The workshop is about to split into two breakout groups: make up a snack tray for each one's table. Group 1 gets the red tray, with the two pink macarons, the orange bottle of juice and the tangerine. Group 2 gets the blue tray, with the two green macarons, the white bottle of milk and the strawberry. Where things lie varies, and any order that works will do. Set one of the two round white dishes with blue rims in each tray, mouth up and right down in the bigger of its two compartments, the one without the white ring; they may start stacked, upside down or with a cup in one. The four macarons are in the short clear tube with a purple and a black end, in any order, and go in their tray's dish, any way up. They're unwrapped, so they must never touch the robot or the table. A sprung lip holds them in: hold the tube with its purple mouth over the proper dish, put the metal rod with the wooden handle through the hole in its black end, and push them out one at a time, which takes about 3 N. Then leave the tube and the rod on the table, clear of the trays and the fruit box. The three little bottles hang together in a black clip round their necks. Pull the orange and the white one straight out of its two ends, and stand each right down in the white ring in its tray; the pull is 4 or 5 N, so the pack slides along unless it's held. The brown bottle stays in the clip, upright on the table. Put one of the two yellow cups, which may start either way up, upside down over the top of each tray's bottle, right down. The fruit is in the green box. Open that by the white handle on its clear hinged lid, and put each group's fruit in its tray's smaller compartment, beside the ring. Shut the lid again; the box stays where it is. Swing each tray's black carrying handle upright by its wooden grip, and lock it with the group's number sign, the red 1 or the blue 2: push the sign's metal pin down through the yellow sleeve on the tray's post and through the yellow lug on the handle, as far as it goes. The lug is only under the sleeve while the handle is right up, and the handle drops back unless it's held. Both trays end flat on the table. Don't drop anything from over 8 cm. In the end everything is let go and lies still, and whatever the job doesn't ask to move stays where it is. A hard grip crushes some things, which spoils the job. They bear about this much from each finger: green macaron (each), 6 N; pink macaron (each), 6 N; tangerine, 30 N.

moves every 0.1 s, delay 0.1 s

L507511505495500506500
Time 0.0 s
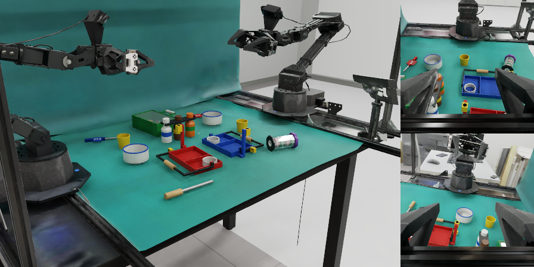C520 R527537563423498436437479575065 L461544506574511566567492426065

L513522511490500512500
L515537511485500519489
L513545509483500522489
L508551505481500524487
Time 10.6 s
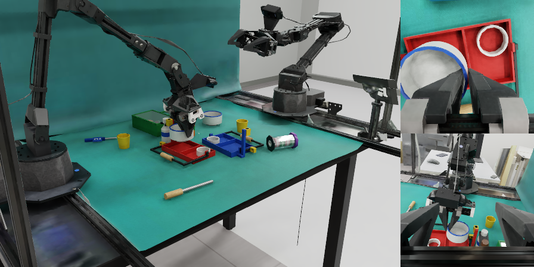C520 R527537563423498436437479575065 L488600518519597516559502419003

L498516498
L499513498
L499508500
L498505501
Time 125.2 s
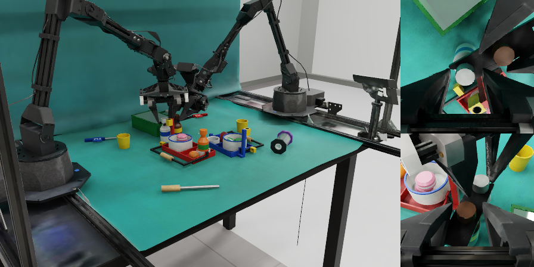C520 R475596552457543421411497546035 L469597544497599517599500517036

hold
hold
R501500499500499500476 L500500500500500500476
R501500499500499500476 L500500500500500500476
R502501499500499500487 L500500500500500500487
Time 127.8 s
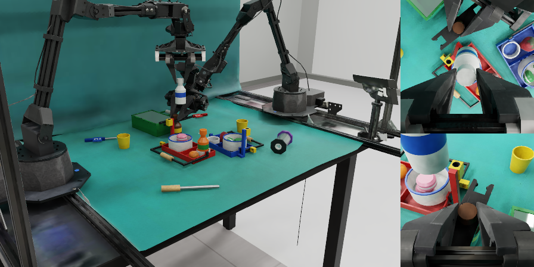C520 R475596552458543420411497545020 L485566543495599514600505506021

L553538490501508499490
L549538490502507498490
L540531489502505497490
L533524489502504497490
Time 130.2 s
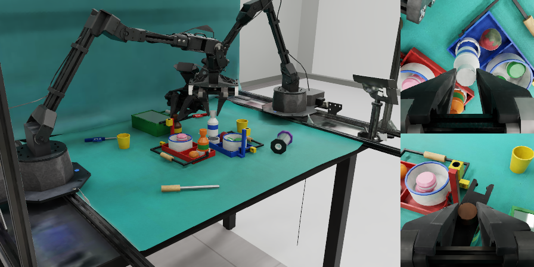C520 R475596552458543420411497545020 L508589537498599515600503494021

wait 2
L499499499502500499490
L498501498503500499490
L499507498504500500490
L501514497503500501490
L501513497
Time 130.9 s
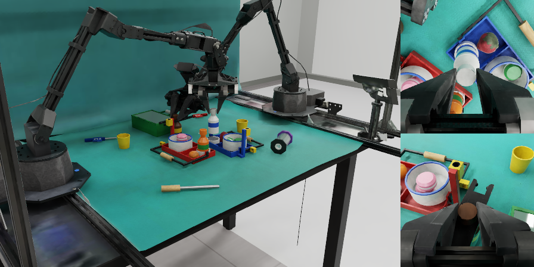C520 R475596552458543420411497545020 L509588538500598520600501495021

L499511497
L497510497
L496510497
L497509498
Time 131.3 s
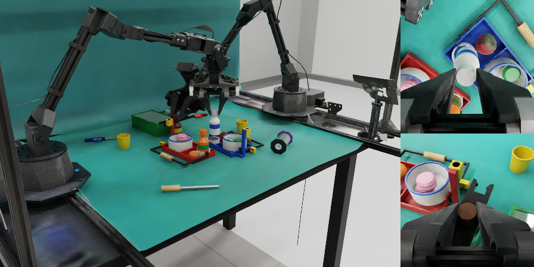C520 R475596552458543420411497545020 L509589538500598521600501495021

L497508498
L498507498
L498505499
L499504499
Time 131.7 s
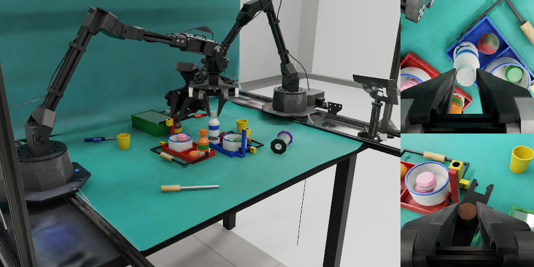C520 R475596552458543420411497545020 L509590537499598521600502495021

L500503499
L500503499
L500503499
L499503500
L500502500
L500502500
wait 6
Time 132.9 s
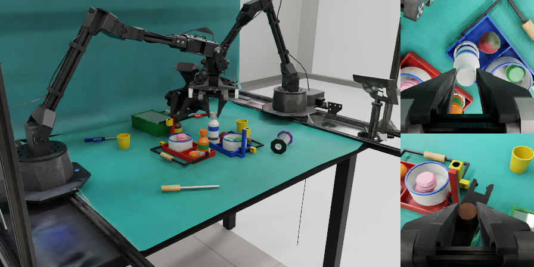C520 R475596552458543420411497545020 L508591537499598521600502494021

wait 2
L499503500
L499506499
L499507500
L500505500
L500503500
L499503500
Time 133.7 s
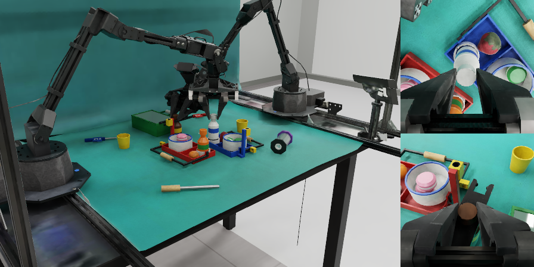C520 R475596552458543420411497545020 L508592537499598521600502494021

hold
hold
hold
hold
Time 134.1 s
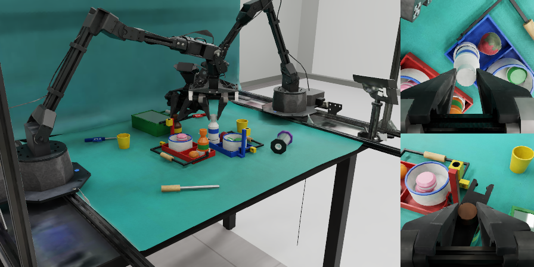C520 R475596552458543420411497545020 L508593537499598521600502494021

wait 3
L500504500
L499509499
L500509500
L501508500
L501504501
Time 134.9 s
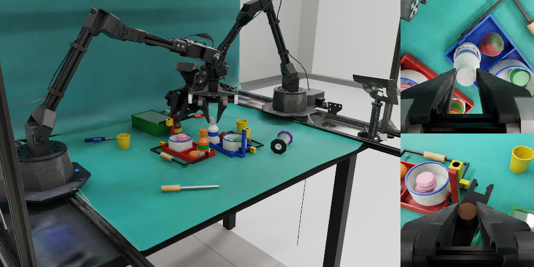C520 R475596552458543420411497545020 L508595537499598521600502495021

hold
hold
hold
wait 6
R500500500500500500516 L501494500501500498516
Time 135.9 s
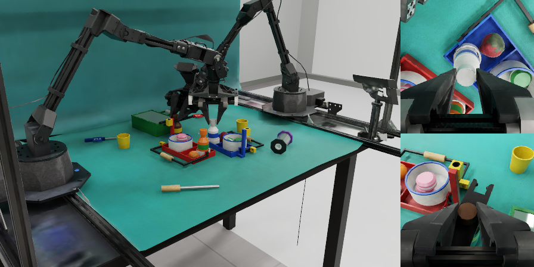C520 R475596552458543420411497545020 L508596537499598520600503495021

R500500500500500500516 L502489501502500497516
R500500500500500500511 L492476494501500498511
L482463487
R499472499500500503506 L469459477500500500500
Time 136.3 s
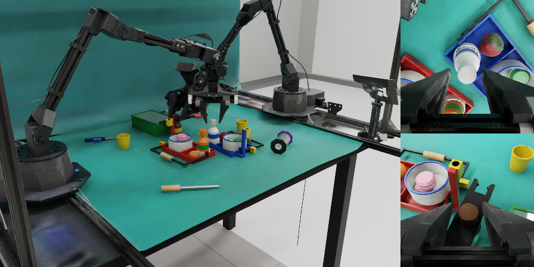C520 R475596552458543420411497546034 L506591536500598521600501495036

R498444499499500506505 L461464469499500501500
R493441503503508508513 L455475464
R488452507508515508511 L454481462
R487472512512523506509 L458487465
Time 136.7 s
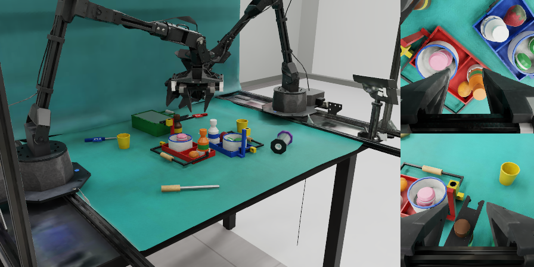C520 R474584554451544424414492551046 L494582527499598520600502495036

R487480515514526506500 L461492468
R497489521517527501500 L472497476500501499500
R507495525517527496500 L480501483
R524504525518524489500 L489502490
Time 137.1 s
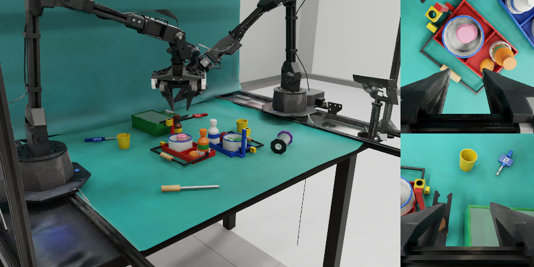C520 R472580563429557458437475573052 L482579517500598521600501494036

R535509524517521485500 L494503495
R529506513510512487500 L497502496
R540509509508509482500 L498502497
R553513509509509477500 L497503497
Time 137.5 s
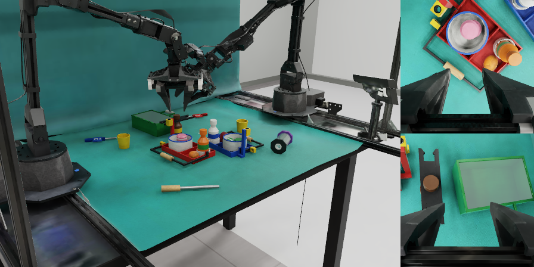C520 R483584571435574484446471579052 L481579517500598521600501494036

R566514505509506474500 L497503497
R570513501508503473500 L498501498
R571509498506500473500
R572506497506497472500
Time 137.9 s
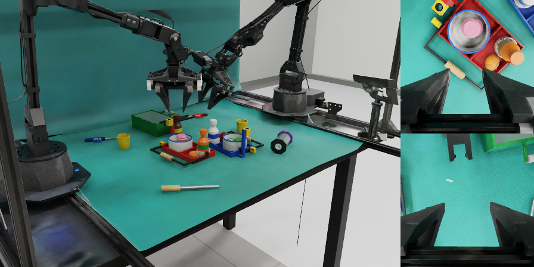C520 R504590573460591496444479580052 L481579516500598520600501494036

R573506496505495471500
R575508497505494470500
R553508495502494479500
R531509493499495488500
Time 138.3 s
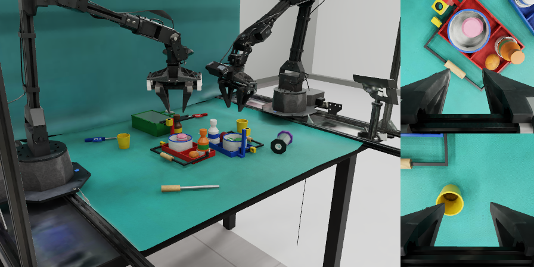C520 R531594572497600501434497575052 L480579516500598520600501494036

R513506495498498496500
R505503497
R502501497
R501499497
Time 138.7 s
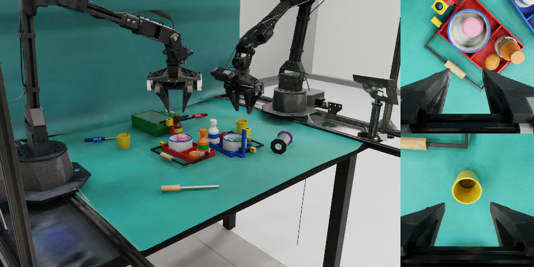C520 R534596571501600499433501575052 L480579516500598520600501494036

R500499498
hold
R499499498
R499499498
hold
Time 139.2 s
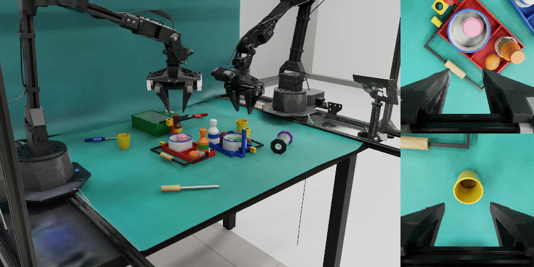C520 R534596571501600499433501574052 L480579516500598520600501494036

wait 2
R501510501501500499500
R503521503502500497500
R503526503502499498500
R503527503
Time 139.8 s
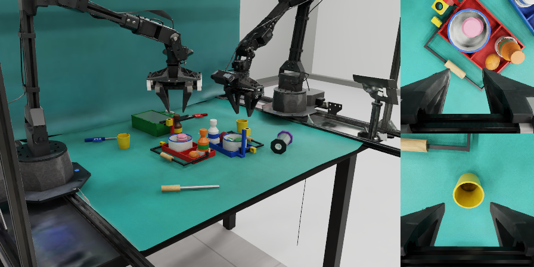C520 R534600570502600500433501574052 L480579516500598520600501494036

R500522500500500500500
R498518499500500501500
R500511500
R502507502
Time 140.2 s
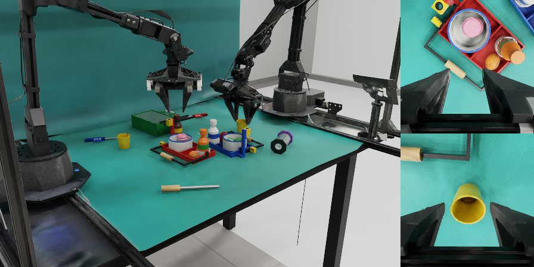C520 R533606569500600499432501574052 L480579516500598520600501494036

R503504503
R503504503
R503504503
R503504504
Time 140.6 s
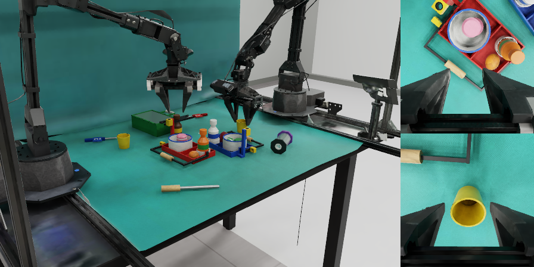C520 R533606570500600499432500574052 L480579516500598520600501494036

R502502502
R502501501
hold
hold
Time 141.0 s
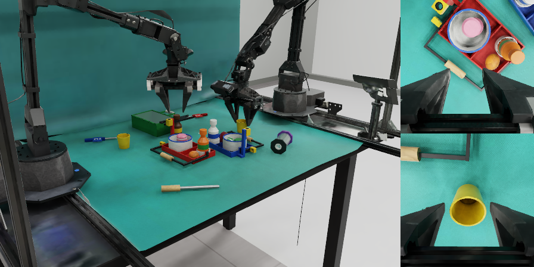C520 R534607570501600500433500574052 L480579516500598520600501494036

hold
hold
R500500500500499500475
R500500500500500500475
R500500500500500500486
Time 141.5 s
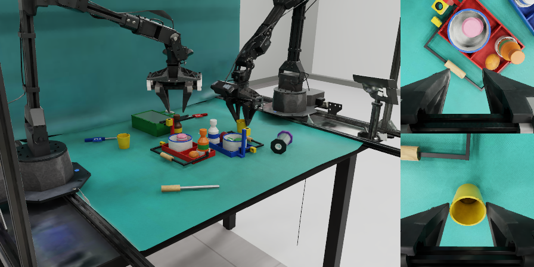C520 R534607570501600500433500574038 L480579516500598520600501494036

R500500500500500500490
R500500500500500500490
R500500500500500500490
R493475495497500503490
R487450490494500507490
R480443484491500511490
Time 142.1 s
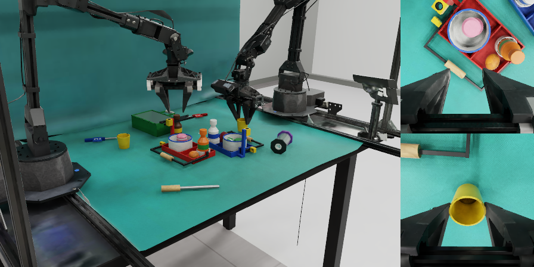C520 R533601570499600499433500574038 L480579516500598520600501494036

R478451482490500513490
R468463474485500518490
R459469466481499524490
R454469462478500527490
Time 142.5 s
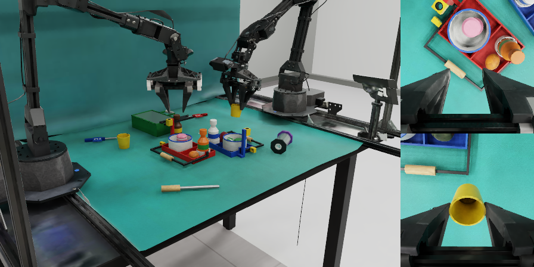C520 R526590564484598487433499574038 L480579516500598520600501494036

R454467462477500528490
R457465464477500528490 L503508500502504497500
R459465466478500527490 L505517500504509494500
R463468469478500527490 L515518506509515487500
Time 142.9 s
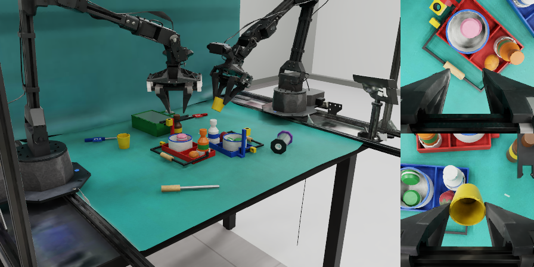C520 R511581552455582464433496574038 L481581516503598522600499492036

R466472471478500526490 L523514511513519481500
R472473475478499526490 L526507514517519479505
R476472478478499526490 L525502515518518478505
R483470484478499526490 L521494516521516479505
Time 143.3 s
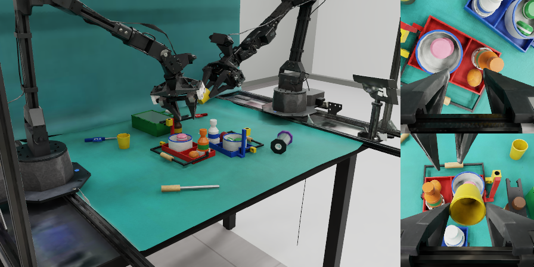C520 R499571542432548444434495575038 L490586519534588534591479463040

R488469488479499525490 L516490516522514479500
R494471493479499524490 L511484514525513480500
R498474496480499523490 L507480512526511480500
R502479500481499522490 L501476510528509482505
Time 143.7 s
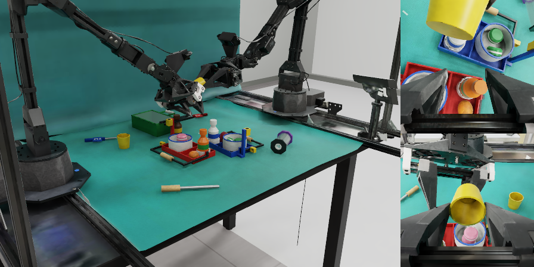C520 R497564539425517436435495576038 L495583523558567546578472444043

R505482503482499521490 L496472509529507482505
R506485504485500517490 L489468507530503483505
R505487505488500514490 L484465506531501483500
R503491503493500508490 L482458506532499484500
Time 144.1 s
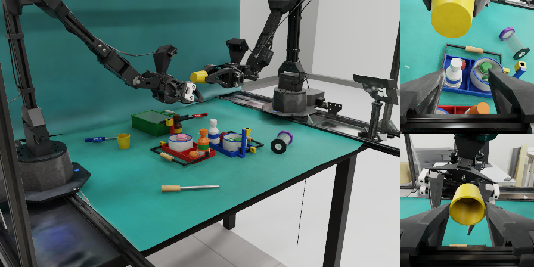C520 R499558539425485435435495576038 L494572525575529559565483426049

R501495503497500504490 L482453508533497484500
R500497502 L488464509525496488500
R500497501 L494477510516496492500
R499497502 L497493509507497497500
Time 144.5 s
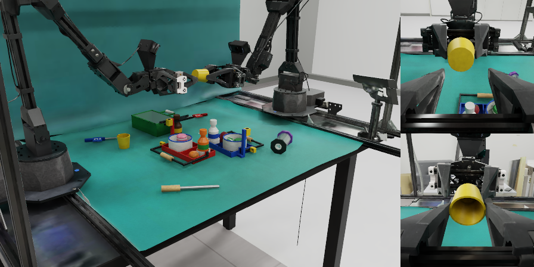C520 R499558539426482435435495576038 L491559527576498565565496424049

R499497502 L498502507
R499498502 L498504506
R499498502 L499505506
R500498501 L499505506
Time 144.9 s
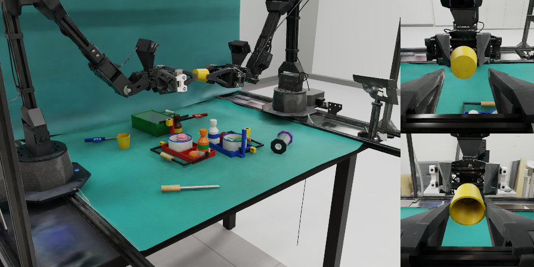C520 R499557539426481435435495576038 L490557528576495565565498424049

L499504506
L499502505
R499498501 L500500503
hold
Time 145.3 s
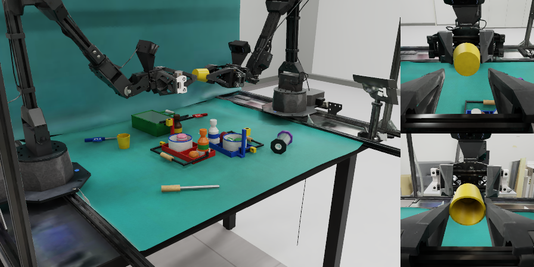C520 R499557539426481435435495576038 L490558529575495566566498425049

hold
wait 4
L509499507
L518499515501500499500
L518501515501499500500
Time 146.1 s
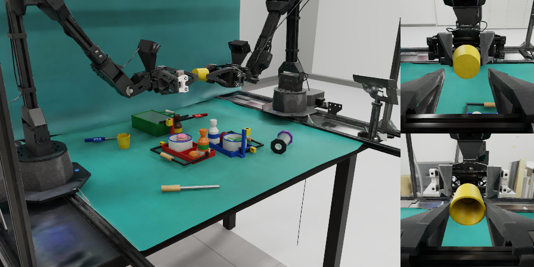C520 R499557540426481435435495576038 L493558532575494566566498425049

L513501511
L507500505
L504500501
L503500499
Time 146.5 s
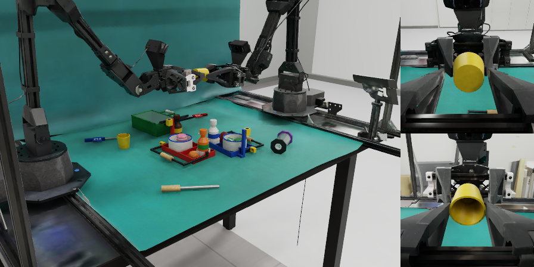C520 R499557540426481435435495576038 L496558535574494567567499426049

L502500498
L502500498
L502500498
L501499498
hold
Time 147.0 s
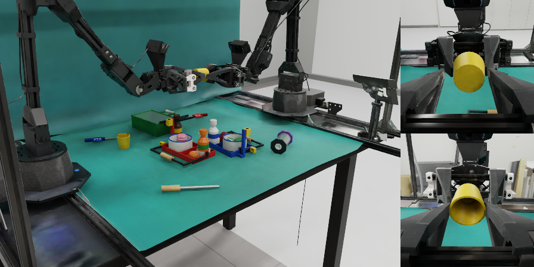C520 R499557540426481435435495576038 L496558535574494567567499426049

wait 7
L500499500500500500475
L500499500500500500475
L500499500500500500486
L499500501500499500490
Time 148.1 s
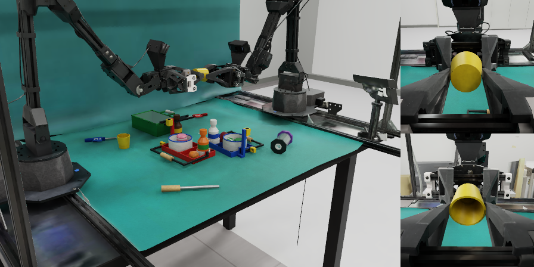C520 R499557540426481436435495576038 L496559535574494567567499426035

L499500501500499500490
L500499500500500500490
hold
hold
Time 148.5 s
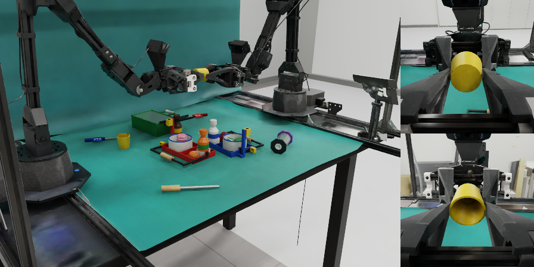C520 R499557540426481435435495576038 L496559535574495567567499426035

hold
hold
R500500500500500500516
R500500500500500500516
R500500500500500500511
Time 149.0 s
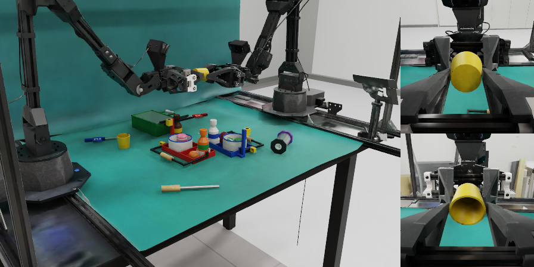C520 R499557540426481435435495576052 L496558535574494567567499426035

hold
hold
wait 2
R516503515500501500500
R531506531500502499500
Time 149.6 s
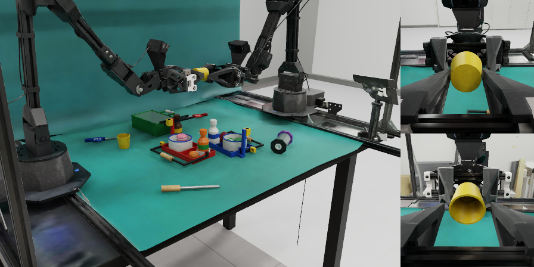C520 R500557540426481436435495576053 L496558535574494567567499426035

R527505549500507500500 L510494507498500501490
R516504561500512500500 L521489513496501503490
R504503570500517500500 L531495520491502508490
R500503572500519500500 L536506522487502514490
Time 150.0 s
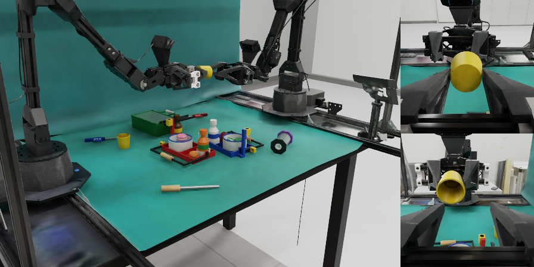C520 R508558561419480445445495583053 L501556538575501567567498425035

R500505557501516499500 L535513521484502518490
R500505544501513499500 L532512518483502519490
R501506521501506499500 L528510513483502519490
R501505508 L524509511484501519490
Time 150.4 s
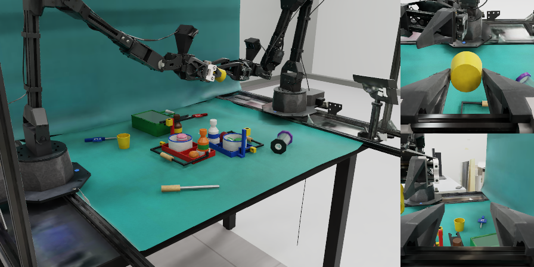C520 R508558577411479460460495591053 L510560544573527563566498425035

R501505501 L519513507483501520490
R501506500 L515516504483501521490
R500505500 L509522501481501523490
R500505499 L505526498481500525490
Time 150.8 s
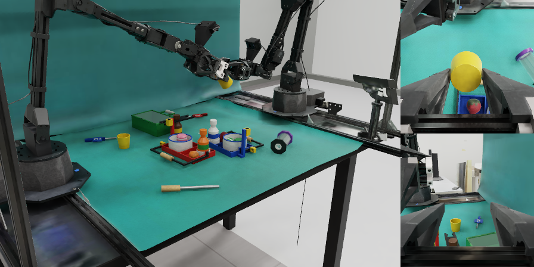C520 R508558578411479460461495592053 L515566546560561551566498425035

R500506500 L500529494480500525490
R500505500 L496531491480500526490
R500503500 L486532484479499527490
L478533478479499528490
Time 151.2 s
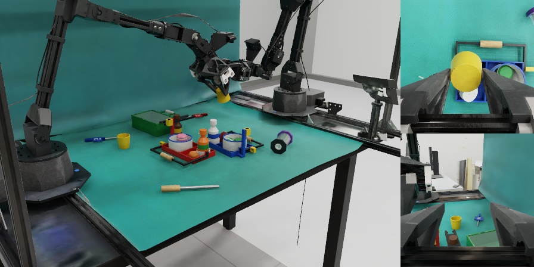C520 R508559578411480460460495592053 L512577543535588532566501425035

L483525482485500520490
L491517489491500512490
L498507495497500505490
L502501498
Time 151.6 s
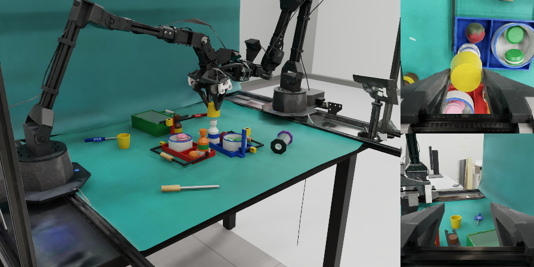C520 R508559578410480460460495592053 L507585538517597518566503425035

L503497499
L504497499
L503496499
L503496499
L503497499
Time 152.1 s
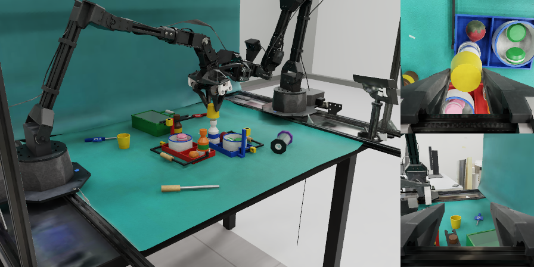C520 R508559578410480460460495592053 L507585538516597519566503425035

L502498500
hold
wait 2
L496513497498500501490
L493526495497500503490
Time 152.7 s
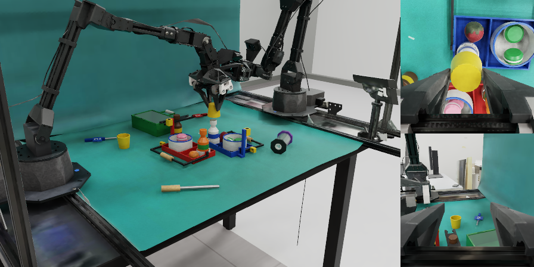C520 R508559578410480460460495592053 L508584538517597519566503425035

L494530495498500502490
L496528497
L498522500
L498520500
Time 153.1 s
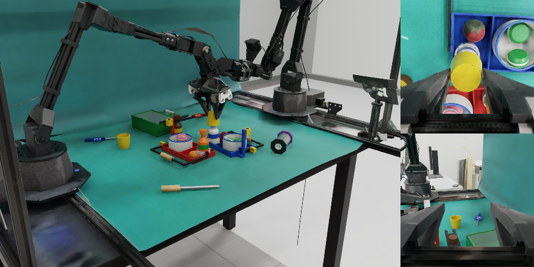C520 R508559578410480460460495592053 L507591538516597518566503425035

L499515499500500500490
L499511500
L498507499
L497506498
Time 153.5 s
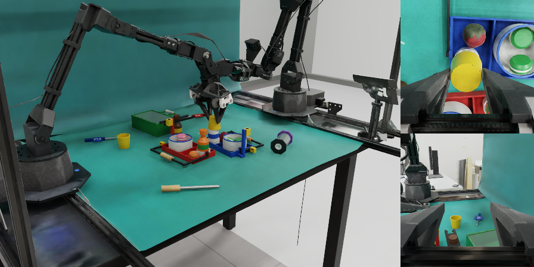C520 R508559578410480460460495592053 L508595538517597519566503425035

L497505498
L497505498
L497505498
L496505498
L497504498
